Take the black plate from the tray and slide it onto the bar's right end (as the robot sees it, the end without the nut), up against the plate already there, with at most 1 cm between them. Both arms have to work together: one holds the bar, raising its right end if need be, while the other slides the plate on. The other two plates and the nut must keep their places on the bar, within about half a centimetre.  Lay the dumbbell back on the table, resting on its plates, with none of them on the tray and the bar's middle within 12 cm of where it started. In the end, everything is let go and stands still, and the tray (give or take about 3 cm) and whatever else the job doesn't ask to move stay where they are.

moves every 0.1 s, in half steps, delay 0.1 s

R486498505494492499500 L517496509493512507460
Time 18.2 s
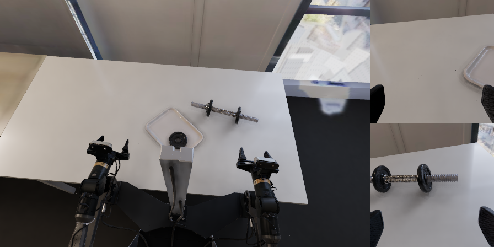C561 R572701328504530595599513491100 L427704341508534594599510488100

R473498510488484499500 L533492515487522515460
R454494520482474498500 L561480533482540526473
R440488529480466496500 L578468547481550534492
R423488539479460492500 L598466564481556540500
R412492546479456492500 L607470573482560542500
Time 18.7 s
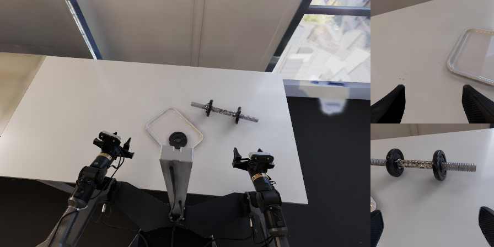C561 R564702331491544590599512505100 L437704345521550584591520465059

R400502549481454490500 L620482584484562544500
R392508551483454489500 L628490587484562544500
R388514548487456487500 L636500591485562541500
R388516546491456487500 L640508590485560539500
R385522542495460486500 L640524586483558538500
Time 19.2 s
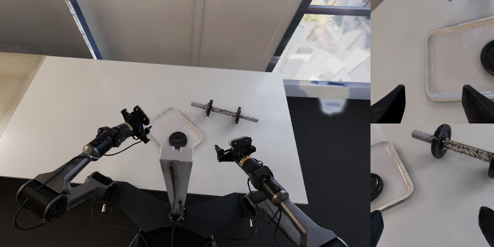C561 R544706339468560573594509534100 L461701362534569563558537427058

R385526538495462488500 L640530584485558537500
R385528536497464488500 L638534583487556533500
R386530534497468490500 L636536583487556531500
R388530532497472490500 L635538581488556527500
R390532532497474490500 L633538581488556525500
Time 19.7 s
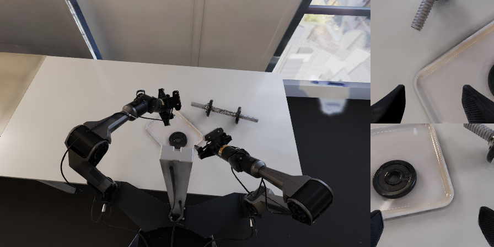C561 R521714345456569558582504557100 L489707382536583542514540409058

R400530527497478492500 L622538570490554519500
R412528524497480494500 L610536561491550517500
R429520518500484496500 L582532541493540513500
R441516515500488496500 L562526525495532508500
R465508511500492498500 L535516507494520504500
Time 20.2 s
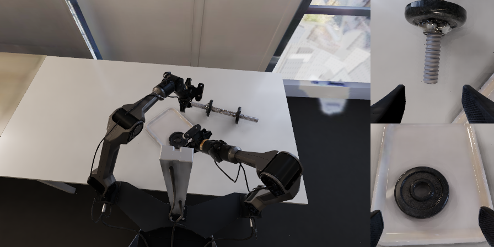C561 R502721349453574549573501568100 L511714398537589526478535409058

R481504508 L520508496496510502500
R492502503 L511504491496504500500
R496502502 L509502491
L507502491
L507504491
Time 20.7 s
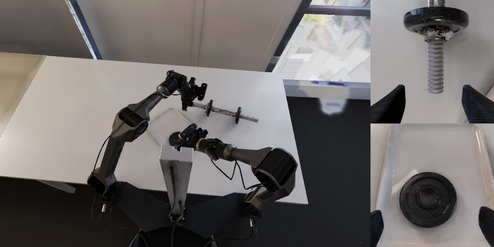C561 R499722350452574548571501570100 L513716400537590523473534410058

L507502491
L505502494
L504500496
hold
hold
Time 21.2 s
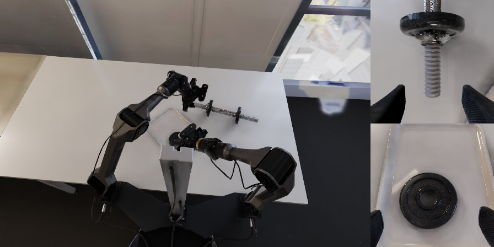C561 R499722350452574547571501571100 L514716399537590522472533410058

hold
R487500511 L503514506
R474502522 L507528509
R461510533 L511544515
R455518536500500502500 L516552519
R460536530 L516550523
R468546523501500506500 L516548525
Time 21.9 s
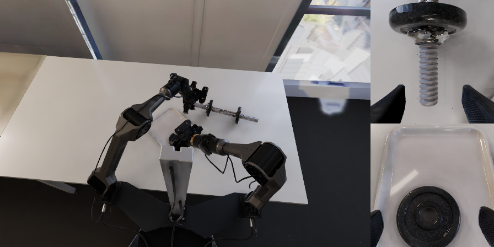C561 R493725356452574547571501570100 L515724400536591520472531409058

R477548514501498506500 L514540525
R485544507501498506500 L512534523
R488534503503498506500 L510526519
R492526503504498506500 L508522519
R494520501 L506514518
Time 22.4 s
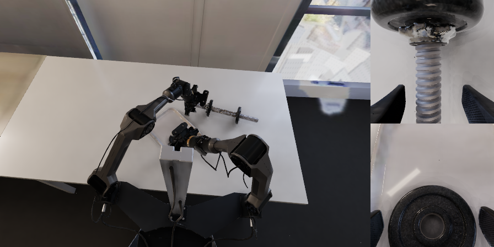C561 R490735358451574546571503571100 L517733402536591519472530409058

R498516498 L505510516
R502512498 L505502512
R502506498 L505498510
R502502496 L503496510
R504500496 L503496510
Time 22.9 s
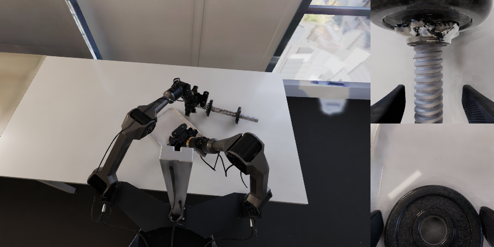C561 R489738358450573546570503571100 L517735403536591520472531409058

R504500496 L503496510
R504500496 L503496510
R502500498 L503496508
L502498504
hold
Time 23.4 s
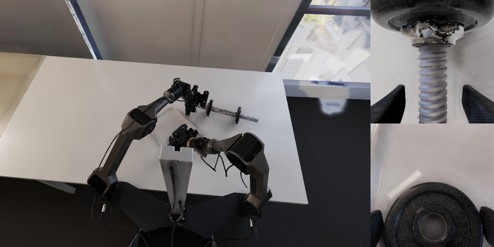C561 R490738358450573546570503571100 L518735404537591521472532410058

hold
hold
hold
R498498500500500500460 L498500500500500500460
R498498500500500500460 L498500498500500500460
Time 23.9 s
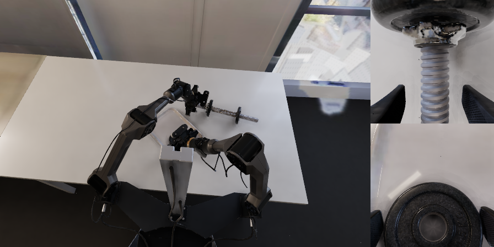C561 R490738358450573547570503571097 L518735404537590522472533410051

R498498500500500500460 L500502498500500500460
R500498500500500500460 L498502498498500500476
R516474495496508504460 L498508498500500500477
R533450489495516510490 L498516498500500500477
R561418483490530519490 L498528500498502496477
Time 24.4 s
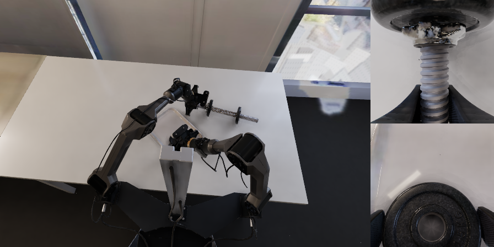C561 R491738357451574546571504570094 L518735404537590522472533410024

R575386489490544529490 L498540502495504490490
R589370502487556537490 L496548502490508483490
R593366512485564541490 L494558503486508477490
R598384520483568540490 L492562501484508477490
R600400521483566534490 L490566501480508480490
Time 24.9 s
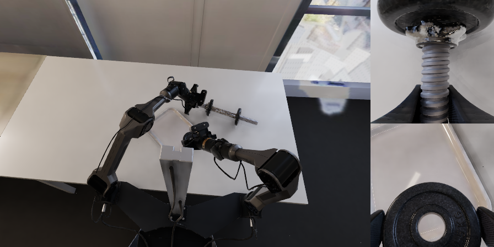C561 R511722353457575551588523541094 L519735406549585519469538413024

R601416525483568532490 L488564497481504486490
R601424527481570532490 L485562493481500490490
R599428532483570532490 L481564490480498498490
R595426536484568529490 L481564488482496502490
R588426539485568533490 L479562488482494506490
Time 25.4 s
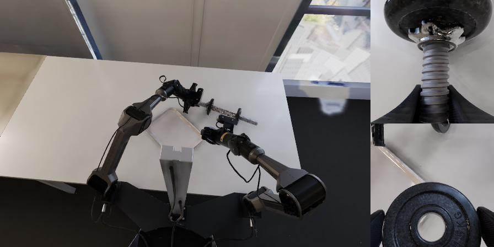C561 R534712354472580553591539490094 L521735408561578514469540414024

R583428537485566535490 L479564488482494506490
R579432535485564539490 L479564486483494508490
R577436534485564541490 L479562486483494508490
R577440535488562543490 L479562486483494508490
R578442537488562543490 L479564486483494508490
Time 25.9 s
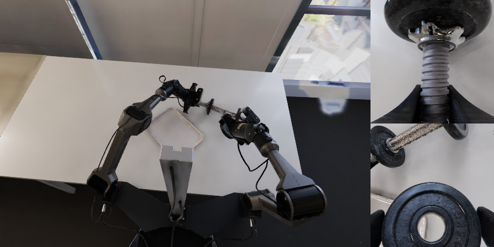C561 R552706358478584549566550443094 L521735408561578514469540414024

R580450541488560545490 L479564486483494508490
R582456541486558547490 L479562486483494508490
R586462541488556549490 L479562486483494508490
R586464539488556551490 L479564486483494508490
R583466535490550551490 L479564486483494508490
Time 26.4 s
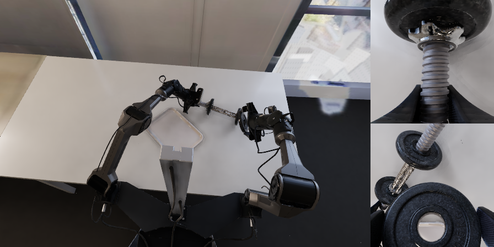C561 R569702363473584547520553417094 L521735408561578514469540414024

R579466531492546551490 L479562486483494508490
R562468525498536542490 L479562486483494508490
R548470520499528536490 L479564486483494508490
R525472514502516524490 L479564486483494508490
R509472511503508514490 L479562486483494508490
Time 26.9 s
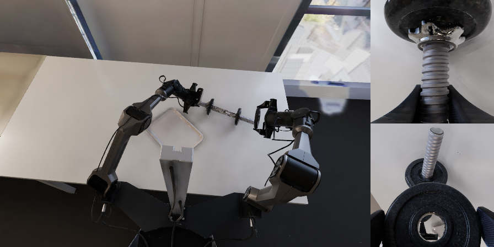C561 R584701366464579550481546413094 L521735408561578514469540414024

R499474508505502508490 L479564486483494508490
R497474510506502505490 L479562486483494508490
R499474510506502503490 L479562486483494508490
R501474510506502503490 L479562486483494508490
R501478508 L479562486483494508490
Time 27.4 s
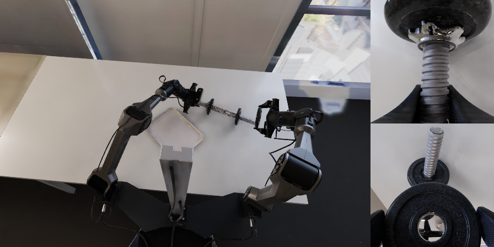C561 R584700367462578551478546414094 L521735408561578514469540414024

R500484504 L479564486483494508490
R500492502 L479564486483494508490
R500494500 L479564486483494508490
R500496500 L479562486483494508490
L479562486483494508490
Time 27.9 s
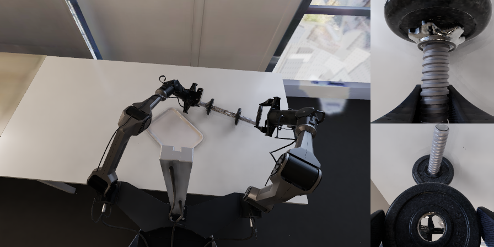C561 R585698368462576552477546415094 L521735408561578514469540414024

L474590474477496510490
L467616461473498514490
L466620459471498515490
L459644445467502519490
L459642445467500519490
L461638447467500519490
L461636449470500521490
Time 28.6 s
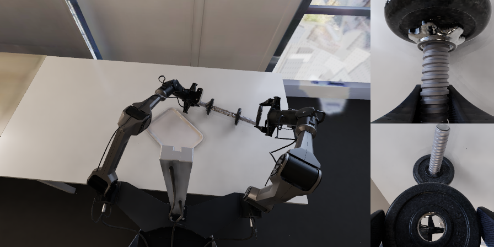C561 R585698368462576552477547415094 L521735408562577514468541414024

L461636449470500521490
L461636449470498521490
L461636449470498521490
L460636449470500521490
L460636449470500521490
L460636449470500521490
L461636449470500521490
L461636449470500521490
L461636449470500521490
L461636449470500521490
L500500500500500500490
hold
L496516494
L495518492
L491532489492500505490
L485548483491502507490
L482554479489502507490
L478566476487502509490
L476576472485500511490
L471584468483502512490
L469592465481502514490
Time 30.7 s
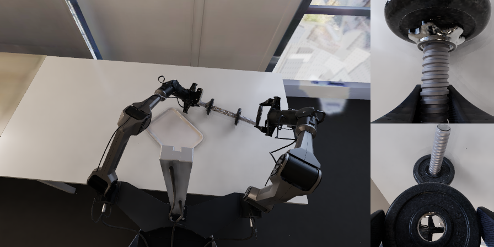C561 R585698368462576552477547415094 L521735408563576514468542415024

L467602461479502514490
L462610457477502516490
L460620453475502518490
L458622453475502518490
L458624453473502518490
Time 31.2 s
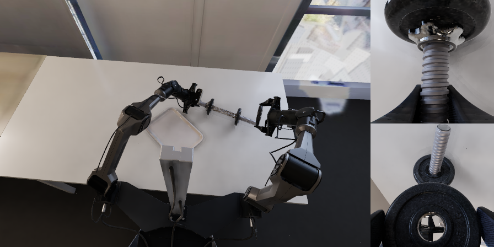C561 R585698368462576552477547415094 L521735408564575515469544416024

L456628452472502521490
L456630450470502523490
L454634450470502523490
L453638448470500521490
L451644446470500521490
L451644446470502521490
L449648444470502523490
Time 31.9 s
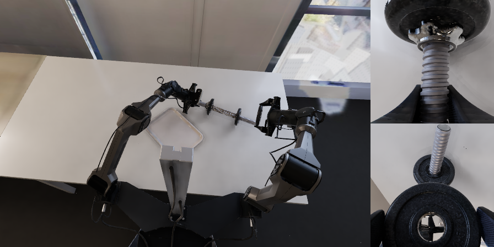C561 R585698368462576552477547415094 L521735408565575516469544416024

L449650442470502523490
L447654440470500523490
L447656438468502523490
L447658438468502525490
L445660439468502525490
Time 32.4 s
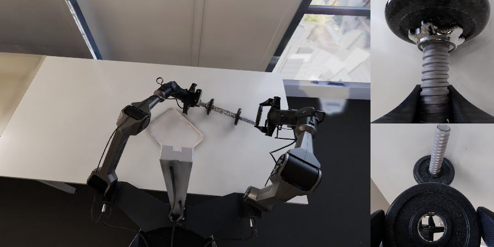C561 R585698368462576552477547415094 L521735408565574516469546417024

L444664437468500525490
L442666435466502525490
L442668433466502525490
L500500500500500500490
hold
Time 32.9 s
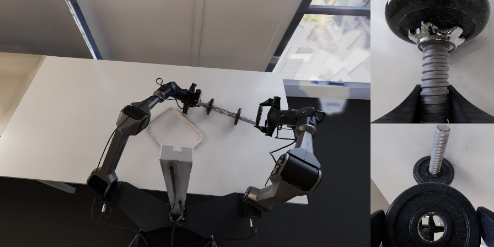C561 R585698368462576552477547415094 L521735408566573517470547417024

L493520493494500504490
L491524491494500504490
L491524491494500504490
R516516501498500502490 L491524491494500504490
R534532499499500506490 L491524491494500504490
R552558502497502510490 L493524493494500504490
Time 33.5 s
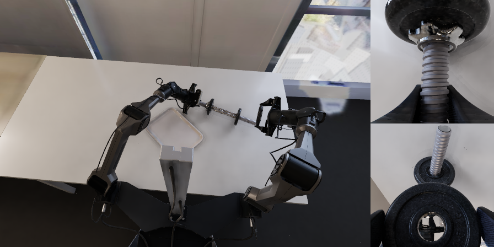C561 R586698368462576553476547415094 L521735408566573517469547417024

R560578503495502514490 L493522493494500503490
R559596509492502521490 L493522493494500503490
R553606513492504523490 L493522493494500504490
R538604521492504525490 L493522493494500504490
R524596524494504525490 L493522493494500503490
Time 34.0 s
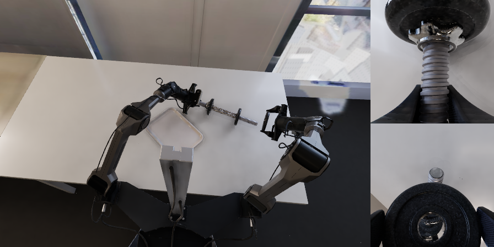C561 R598715369456573551468541414094 L521735408566573517469547417024

R510580525496502522490 L493522493494500503490
R500566524496502522490 L493522493494500504490
R494548519496502518490 L493522493494500503490
R489536511497500516490 L493520493
R486520505497498512490 L493520493
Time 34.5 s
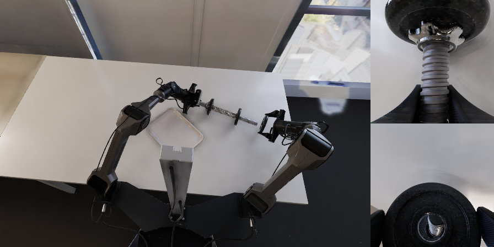C561 R601729374449569551460534415094 L521735408566573517469547417024

R486512501499496508490 L493520493
R486506497499496506490 L493520493
R486504495499496506490 L493520493
R486504495499496506490 L493520493
R486504495499496506490 L493520493
R486504495499496506490 L493520493
R486504495499496506490 L493520493
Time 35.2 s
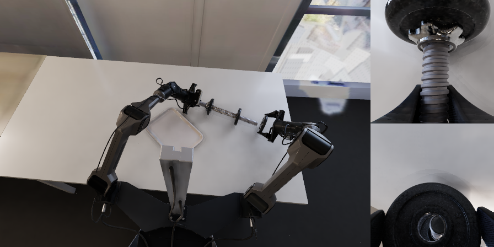C561 R601731375448568552458533415094 L521735408566573517469547417023

R488502495 L493520493
R492500497 L493520493
R496500498 L493520493
L493520493
L493520493
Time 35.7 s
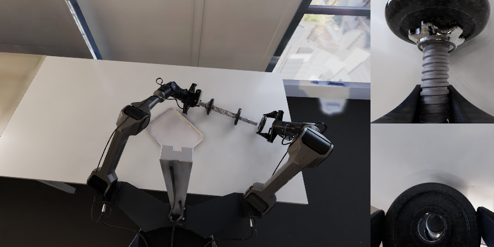C561 R600731375446567551459532414094 L521735408566573517469547417023

L493520493
R494504501 L493520493
R488510501 L493520493
R488512501 L493520493
R492512501 L493520493
R498510500 L493520493
R502506500 L493520493
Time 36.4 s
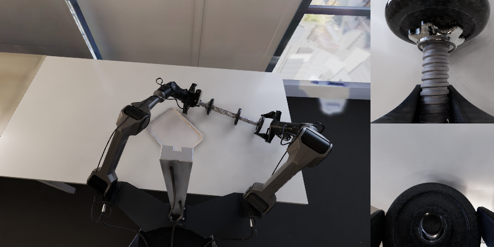C561 R597732375444566550459531414094 L521735408566573517469547417023

R506506499 L493520493
R506504501 L493520493
R506504501 L493520493
R506504499 L493520493
R504502500 L493520493
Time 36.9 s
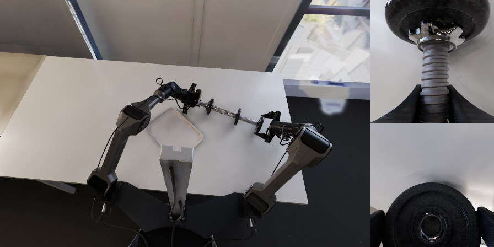C561 R597732375445567550459531414094 L521735408566573517469547417023

L493520493
L493520493
L493520493
R500500500 L493520493
R498500500 L493520493
R496500502 L493520493
R494498504 L493520493
R489498507 L493520493
R485498507 L493520493
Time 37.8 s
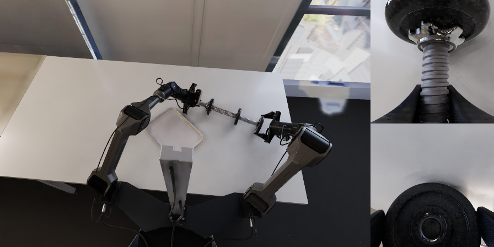C561 R597733375446567551459531414094 L521735408566573517469547417023

R481498510 L493520493
R479496510 L493520493
R477498510 L493520493
R477498510 L493520493
R473496512 L493520493
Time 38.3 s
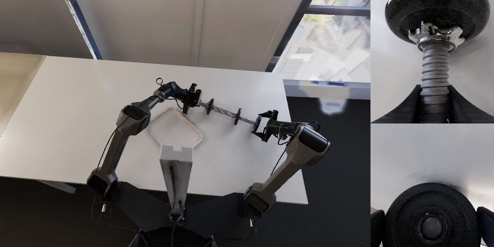C561 R594733377445566551458531415094 L521735408566573517469547417023

R469498515 L493520493
R463498515 L493520493
R461498517 L493520493
R458498520 L493520493
R452498522 L493520493
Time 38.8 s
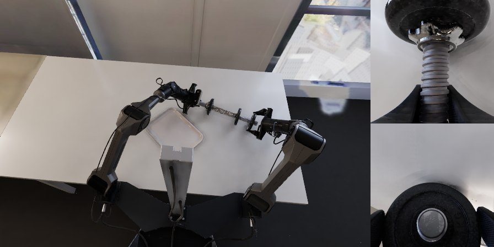C561 R587733380445567551459532414094 L521735408566573517469547417023

R450498524 L493520493
R448498525 L493520493
R454500522 L493520493
R460500520 L493520493
R471500515 L493520493
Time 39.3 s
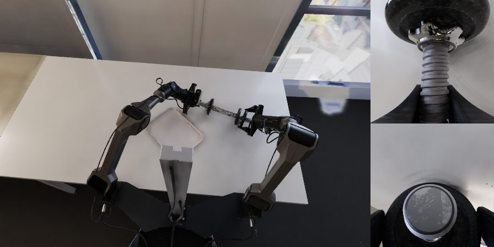C561 R577733384445567550460532414094 L521735408566573517470547417023

R479500510 L493520493
R490500505 L493520493
R496500504 L493520493
R496500504 L493520493
R496500502 L493520493
R496500502 L493520493
R496500502 L493520493
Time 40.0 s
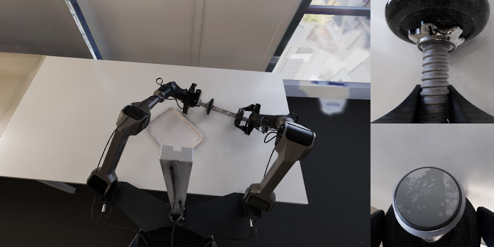C561 R574733385445567551459532414094 L521735408566573517470547417023

R496500502 L493520493
L493520493
L493520493
L493520493
R499484494500500500514 L494518495
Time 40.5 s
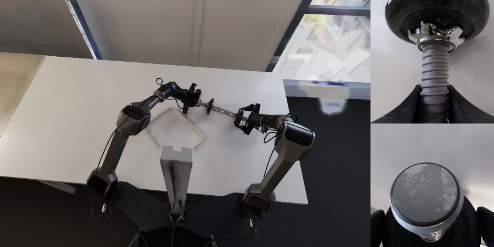C561 R574733386446567551459531414094 L521735408566573517470547417023

R501468484500500500507 L496514494
R516454473500498500506 L496512494
R533452459 L496508498
R556470451 L496510498
R568490452 L496510496
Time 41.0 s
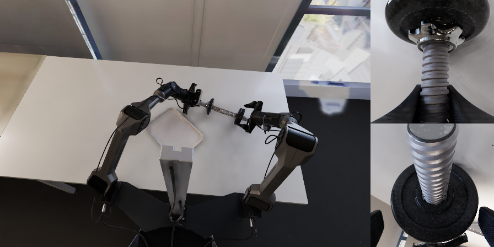C561 R575724384446566552458533415100 L521735408566573517470546417023

R561504457 L496510496
R553512463 L496510496
R546512470 L496510496
R542514474 L496510498
R536516477 L496508498
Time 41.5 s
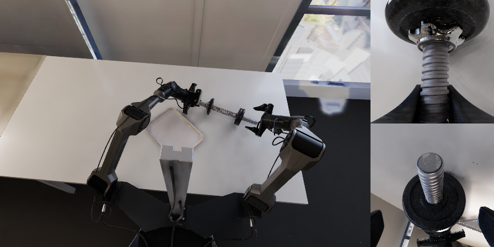C561 R585722378446566553457532416100 L521735408566573517470546417023

R528518479 L496508498
R526520480 L496508496
R526522480496496498500 L496508496
R528524479496496498500 L496508498
R528526479496496498500 L496508498
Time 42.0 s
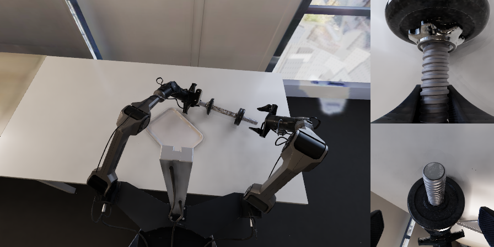C561 R589721377446565553457533416100 L521735408566574517470546417023

R522526480496496498500 L496508498
R517524483494496499500 L496508498
R513522485494496499500 L496508498
R511522485494496499500 L496508498
R511522485494496501500 L496508498
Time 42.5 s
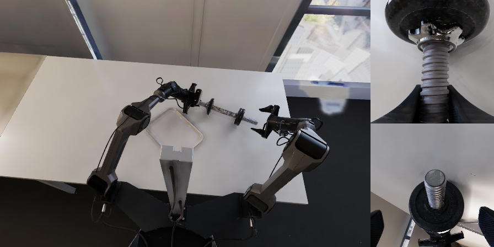C561 R591722376447566553457534416100 L521735408566574517470546417023

R509522485494496501500 L496508498
R509518487 L496508498
R505510492 L496508498
R502504496 L496508498
L496508498
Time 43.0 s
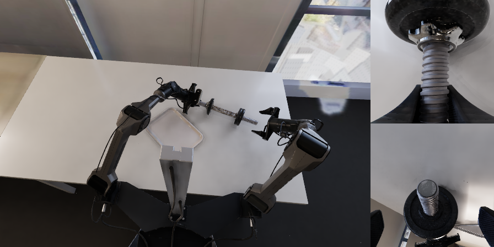C561 R592724374446567551458531415100 L521735408566574517470546417023

L496508498
L496508496
L500492502498500502540
L505478508498500502540
L496462502500500500533
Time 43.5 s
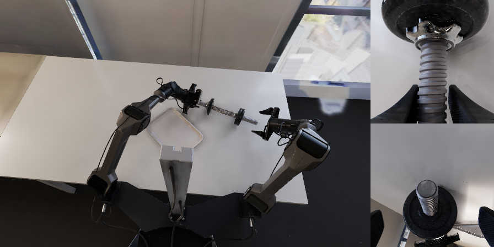C561 R592724374446567551459531414100 L520737408564575515469544416040

L492426503506500496513
L475408492506502496500
L463386489507502493500
L459370491509500491500
L461370493513500491500
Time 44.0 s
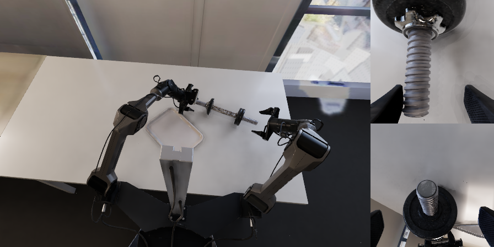C561 R592724374446567551459531414100 L514732405561578512468539414063

L480398498511502491500
L496424500511502493500
L506442503509502493500
L510448503509502493500
L510448505509502493500
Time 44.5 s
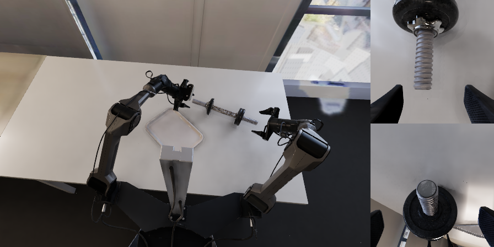C561 R592724374446567551459531414100 L509724404562577513468540414063

L510448505511502493500
L510454505509500493500
L508466505507500493500
L506482503
L504494502
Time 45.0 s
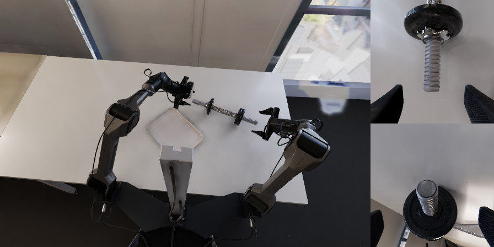C561 R592724374446567551459531414100 L510718404564575515468544416063

hold
hold
hold
hold
hold
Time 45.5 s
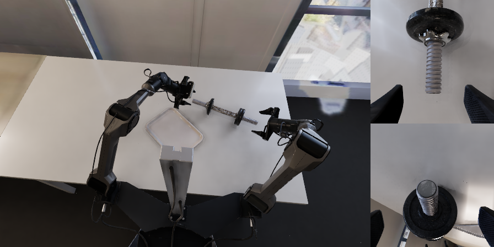C561 R592724374446567551459531414100 L510717404565575515469544416063

hold
hold
hold
hold
hold
